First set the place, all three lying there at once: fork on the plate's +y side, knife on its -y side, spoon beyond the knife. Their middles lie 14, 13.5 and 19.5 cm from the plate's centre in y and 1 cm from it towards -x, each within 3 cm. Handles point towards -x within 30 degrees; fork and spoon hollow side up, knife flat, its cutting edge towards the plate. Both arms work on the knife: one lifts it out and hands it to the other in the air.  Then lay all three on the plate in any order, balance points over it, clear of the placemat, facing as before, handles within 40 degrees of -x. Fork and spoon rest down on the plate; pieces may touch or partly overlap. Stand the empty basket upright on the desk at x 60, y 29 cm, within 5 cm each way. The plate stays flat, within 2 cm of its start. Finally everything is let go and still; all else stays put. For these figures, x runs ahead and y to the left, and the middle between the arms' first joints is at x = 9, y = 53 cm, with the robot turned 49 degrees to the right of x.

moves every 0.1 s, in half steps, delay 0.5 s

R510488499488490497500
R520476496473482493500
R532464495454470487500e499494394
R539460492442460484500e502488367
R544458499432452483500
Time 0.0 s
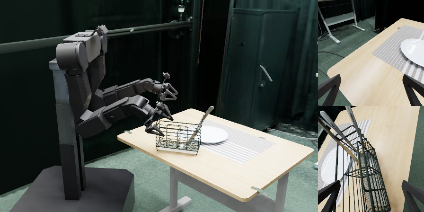C520 R517666639578562491458541419099e416677658 L532665752592537488488498401099e417676776

R547462505436456483500
R550458517436452481500
R550458515433452479500
R546466513433452479500
R544470518436450481500
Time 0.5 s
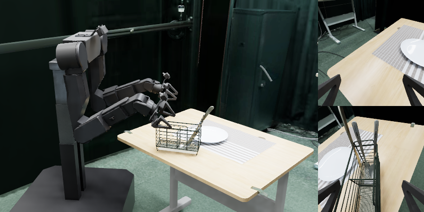C520 R526656641589546495493503400099e417674638 L532665752592537488488498401099e417676776

R540476516436448483500
R537478510436448483500
R532488501436448488500
R530494495437446492500
R526496479437444496500
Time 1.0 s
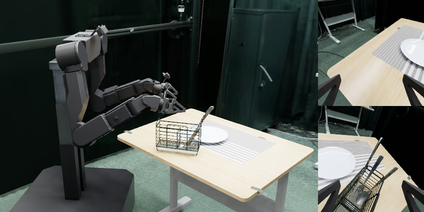C520 R535646648594529516529452417099e424663614 L532665752592537488488498401099e417676776

R521502468436444503500
R517508454437448509500
R513508452439448516500
R504512457438450524500
R500514460436452527500
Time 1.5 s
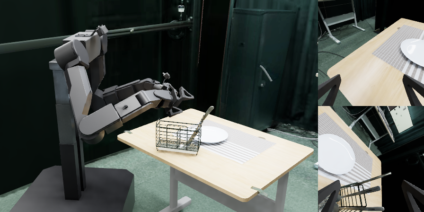C520 R540642654580535549550417478099e438640593 L532665752592537488488498401099e417676776

R492520477439452528500
R484530486437454533500
R480538504437454533500
R478538524437452531500
R478542518444458526500
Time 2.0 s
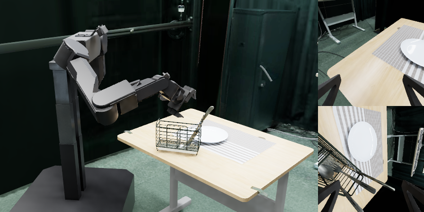C520 R540646646539577550553437557099e458606588 L532665752592537488488498401099e417676776

R483542506454466519500
R491536495471482511500
R498526496483492506500
R506510495492498501500
R506500497
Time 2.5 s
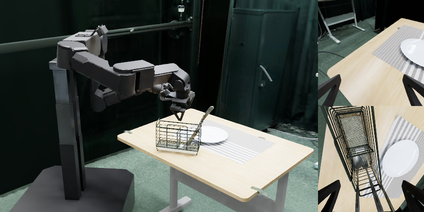C520 R534654648504599515534485593099e474586597 L532665752592537488488498401099e417676776

R508496499
R508496499
R508494499
R508496499
R506496501
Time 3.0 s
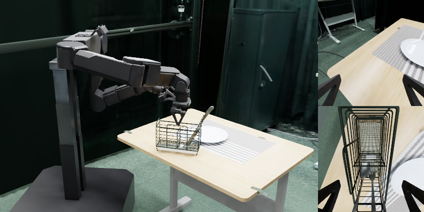C520 R531660647497600501526500597099e480582605 L532665752592537488488498401099e417676776

R504496502
hold
hold
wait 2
R500510498
R500522498
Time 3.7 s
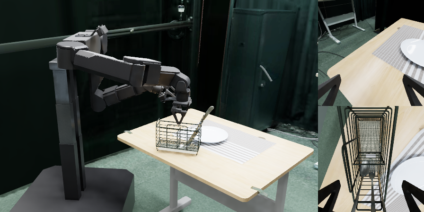C520 R532660647498600501526500597099e481582605 L532665752592537488488498401099e417676776

R498540498
R496556498
R490562499
R492554499
R496538498
R496528500
R496516500502500500460
R496512502502500500460
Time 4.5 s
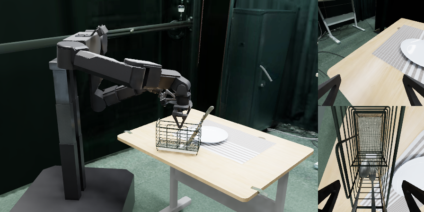C520 R533667647498600501526500597099e481585606 L532665752592537488488498401099e417676776

R494510501500500500460
R492510501500500502460
R494508501502500502460
R494508503502500502460
R492498501
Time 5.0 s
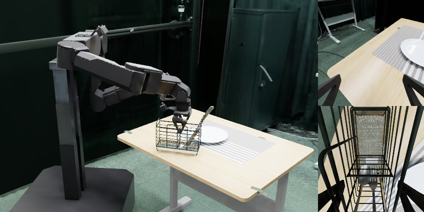C520 R533671646499600500526500597079e482589606 L532665752592537488488498401099e417676776

R492486499
R494466499500498502490
R498448500500496500490
R499440506500486496490
R503434506501482494490
R495448507502476496490
R491464507500470496490
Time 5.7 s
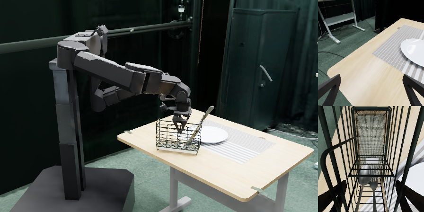C520 R531671647496600500525501597079e481587606 L532665752592537488488498401099e417676776

R485476510500466496490
R483476512500466496490
R483476512500466496490
R485478512500466496490
R487486511500468498490
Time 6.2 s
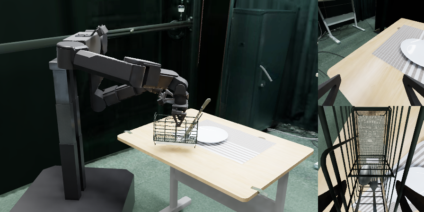C520 R528664651497600500503500600079e481582606 L532665752592537488488498401099e417676776

R489492507500472498490
R494506503500480498490
R498514502500486496490
R500524500500494498490
R500530500500496500490
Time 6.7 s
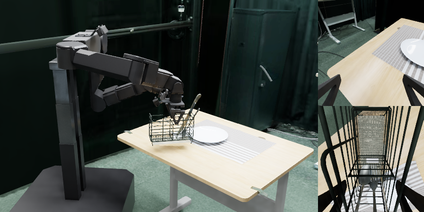C520 R523664656497600499475500597079e481580606 L532665752592537488488498401099e417676776

R504524498
R510514497
R508510499
R506510499
R502510498
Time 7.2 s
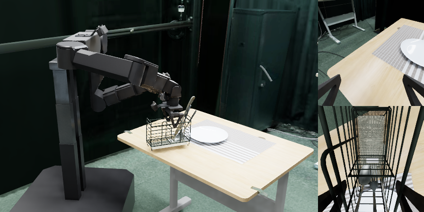C520 R520671657496600499463499593079e481581606 L532665752592537488488498401099e417676776

R500510498
R500510498
R500510498
R500510498
R500510498
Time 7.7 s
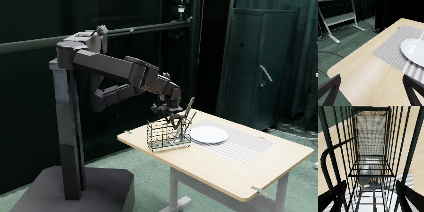C520 R522671657498600500463500593079e481583606 L532665752592537488488498401099e417676776

R500510498
R500510498
R500510498
R500510498
R500510498
R500510498
R500510498
R500510498500502500523
R500510498500502500522
R500506498500500502521
R502494498
R508466497
R506444497
R516412498503500494500
R518396498507498493500
R539406490519494488483
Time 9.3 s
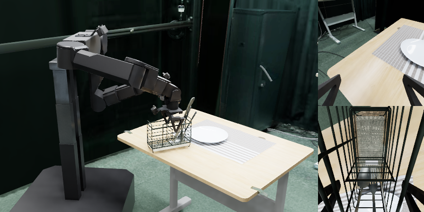C520 R521673657498600500463499593099e481582606 L532665752592537488488498401099e417676776

R560424480530492481483
R579448468540494476460
R594462458545496471471
R584486461542498478468
R571500469534500482487
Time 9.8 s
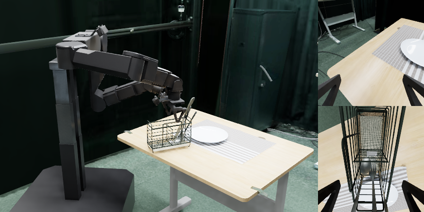C520 R526656658501600508455494589086e478577603 L532665752592537488488498401099e417676776

R550506481521504488493
R533506487512506495500
R514500497506502497500
R508494497
R504490504
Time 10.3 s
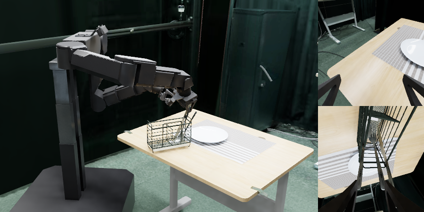C520 R542651656516590540443475578036e473579596 L532665752592537488488498401099e417676776

R504490502
R504490502
R504490502
R502492502
R502494500
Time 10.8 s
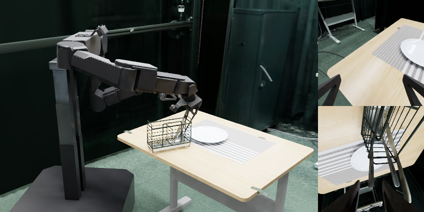C520 R546652653519588544444473579036e473583596 L532665752592537488488498401099e417676776

R502496500
hold
R502510504498502500500
R505522508
R506532516496500502500
R504544518
R501536512
R498526504
R500516498498500500465
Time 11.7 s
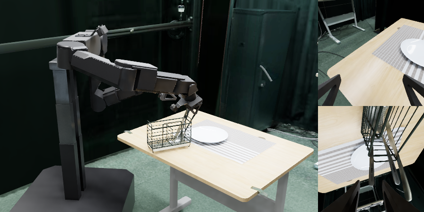C520 R547653654521587544446473580036e474584597 L532665752592537488488498401099e417676776

R498514500498500500465
R496514500498500502479
R494514501496498502492
R494512503498498502492
R496512502498500500492
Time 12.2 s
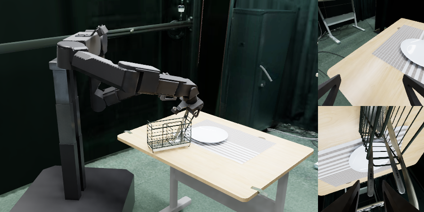C520 R548656656521588544446473580022e476586599 L532665752592537488488498401099e417676776

R496490502
R494466503
R499420506
R505382508
R516350514503498494492
R519342512503500494492
R513362505510508501492
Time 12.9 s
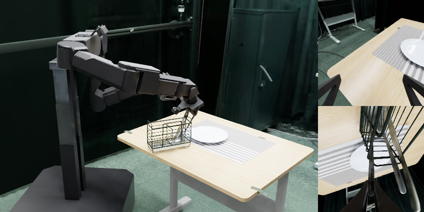C520 R548656656520588542448473581010e476583599 L532665752592537488488498401099e417676776

R508376497519514506492
R504416483534530517492
R505440475545544526492
R514470460551552531492
R522494458558558534492
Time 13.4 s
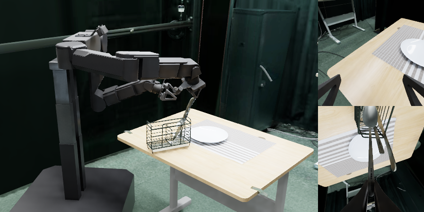C520 R549629658518588543450470581009e474574598 L532665752592537488488498401099e417676776

R535518464556560532492
R543522469553560531492
R553530470551562529492
R561540468545564526492
R563558471539562526492
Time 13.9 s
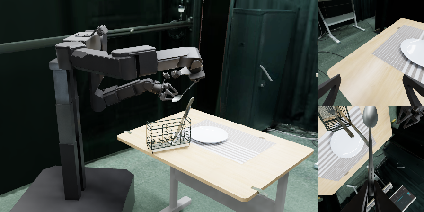C520 R551617658517570570492431572009e471576595 L532665752592537488488498401099e417676776

R564564477535560527492
R561572488531558527492
R557576486529558527492
R552582477525558528492 L503496474494514499500
R547588473523558530492 L506492445487530495500
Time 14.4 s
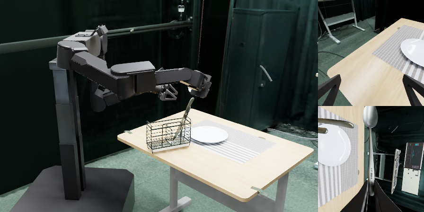C520 R564629651545546576543414527009e470592594 L532665752592537488488498401099e417676776

R538588476523560532492 L510486421483544496490
R532588477524560534492 L516486406481554496490
R522586478524560536492 L519484393480556498478
R519584474524562538492 L519492391478556504484
R510578479526562538492 L520494385479556508474
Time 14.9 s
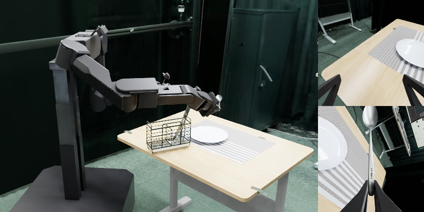C520 R578651647569547555566428479009e473609601 L532664746591534476478492403099e420676777

R504574479528562539492 L524498387481556512484
R499568488528550533492 L526496385484554520479
R499562488525542528492 L530500386488550523489
R501552490516528518492 L529500388490540523490
R501548490509516509492 L524502385490534523500
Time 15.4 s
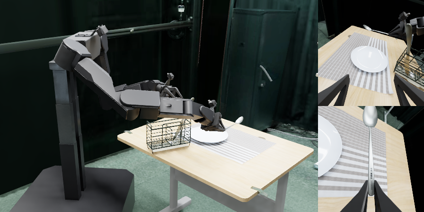C520 R582677641570567522558463427009e476623612 L534657713561520424430470436059e438672779

R503528490504508504492 L511504412494522517500
R503512490 L512512442499510510500
R505500487 L505508475499504506500
R503498490 L503510488
R503496490 L499502490
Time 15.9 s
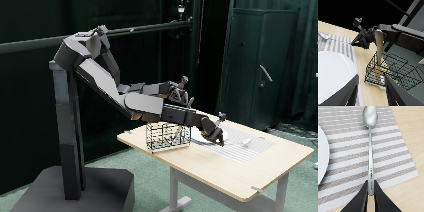C520 R581692641561577516543484411009e479628621 L538654689527517405418453468040e459666774

R505494491 L497498490
R505492491 L497498490
R503494492 L497498490
R501498492 L497498492
R501496492 L500498496
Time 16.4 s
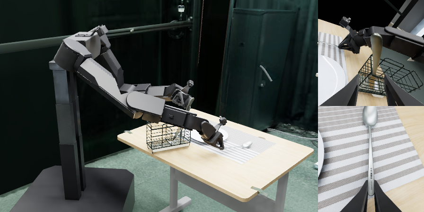C520 R581693641562577516542485411009e480628623 L540656683523518404419449471040e465664769

R501498492
R501498494
R499500494
hold
hold
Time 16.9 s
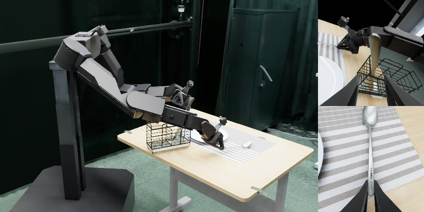C520 R582693640562577516542485410009e480628623 L540656682522518404419449472040e465664768

R502496502
R502496502
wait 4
R500498502500500498517 L499502490502498498500
R500496502500500498517 L498504480
R498476502500500500515 L500506466
R494462501 L504508457500498498500
R495452494 L510512461
R495454490 L506512465
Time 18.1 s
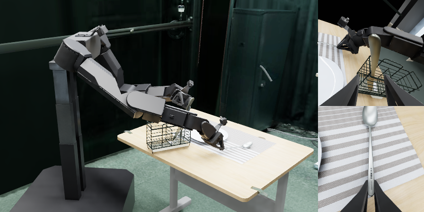C520 R582693640562577515541485410010e480628623 L540656682522518404419449472040e466663767

R496472496 L508512477
R498490500 L507508485e515490505
R496504498 L503506494502500500460e511492509
R496506496 L502508504504500500460
R496508496 L505510514502498500475
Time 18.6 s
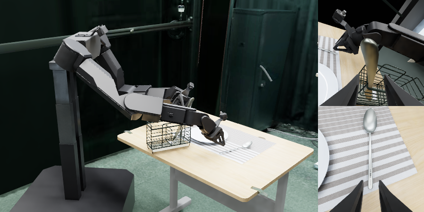C520 R581686640561578514541484410025e478629620 L541657673523517404418450471040e467663762

R496506496 L505510514502498500488
R496506496 L505510514504498502488
R497504494 L505510514504498502488
R498500496 L503484510
R500500496 L501460506
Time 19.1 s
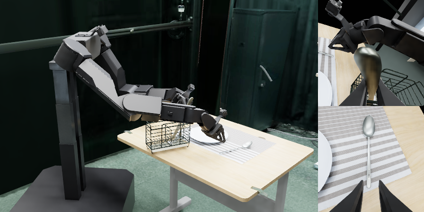C520 R581684640562577515542484410025e477629618 L540657668522517404418450472012e469662760

L500414502
L502370498495500492490
L509336491493500487490
L511326487492500485490e555456488
L512340477489494475490e551456487
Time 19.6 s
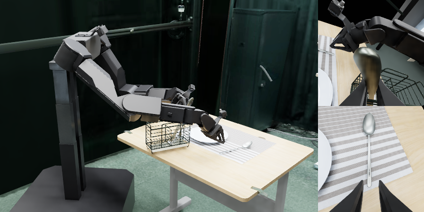C520 R580684639562577515541485410025e477629618 L540657669522521405420448470012e471661760

L511364475494488460490
R491482513514498499500 L526422477499478448490
R482466522528496499500 L538454474501472436490
R470444525546498497500 L545504483512472436490
R467428528558502500500 L558532496520470440490e518480522
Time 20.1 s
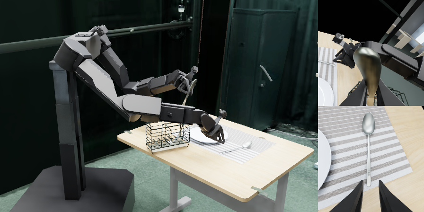C520 R580684639562577515541485410025e476630617 L546627670528517406418453467012e477656759

R471414531562506502506 L568560515528472445490e522476536
R478408536567508505506 L576578536537474446490
R484406542568512513508 L578586550537478450490
R489414545567512523505 L574588551539482450490
R492420575564508532507 L567584549541488446490
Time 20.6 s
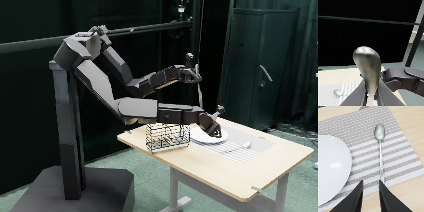C520 R575676646560570539541515410025e471634615 L557618667557497418418503443012e483650760

R495426589558506538505 L563584550542494443490
R496430595549502543505 L557576548543502445490
R498434595539502548500 L551572545541506448490
R507436592526502538500 L540552534530506461490
R511446589517500528500 L528540521522504476490
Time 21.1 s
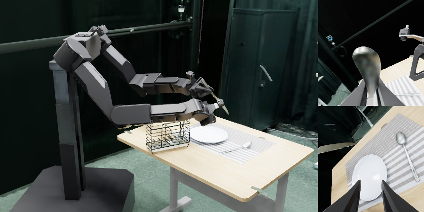C520 R570656653554550567520570431035e467641617 L574636676567487427447560441012e488644766

R509476567508498517500e532472521 L510518499511504487490
R509494547503496508500e521478508 L498500478
R504510522496498504500 L493488473
R503508508 L494486477
L494484479
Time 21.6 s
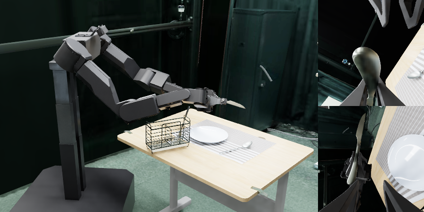C520 R569645672538547580483588457039e474641628 L584650688556483419478591465012e494636766

R500500504 L494484479
L496488482
R500500504 L497490488
R500500504 L500494496
R500500504
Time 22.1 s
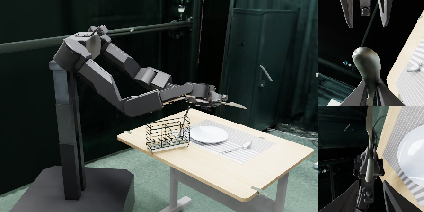C520 R570644678536546581481589458039e477638631 L584652688556484419478592467012e495635764

R500500504
R501500506
R500500504
R500500504
hold
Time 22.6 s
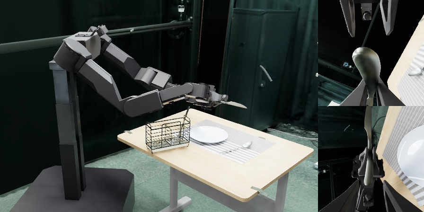C520 R570644678536547581481589458039e477638632 L584650685555482418479592466012e495634763

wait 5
R499500512502502502500
R498504522506506503500
R502508534506504501500
R506514538506502501500
R507522531
R509524525
R507520513
R505514508
R502510500500502502461e499498492
R502504498500502500461e499498492
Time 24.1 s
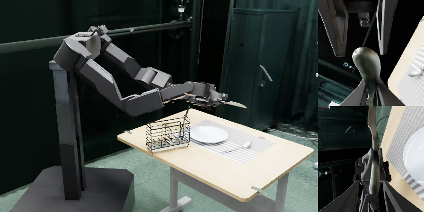C520 R572645686538545581479589460039e478639636 L584650685555482418479592466012e495634763

R499502494498500500476
R501498494500500498484
R501498492500502498485
R501498490500502500485
R500498496
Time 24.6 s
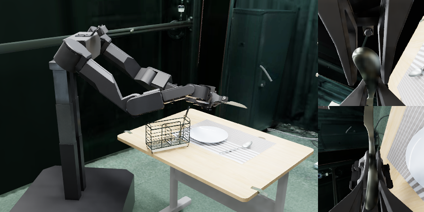C520 R572649690537545581477589461017e479639638 L584649685555482418480592466012e495634763

R499500494
R499500494
R499502494
R499502494
R499502494
R499502494
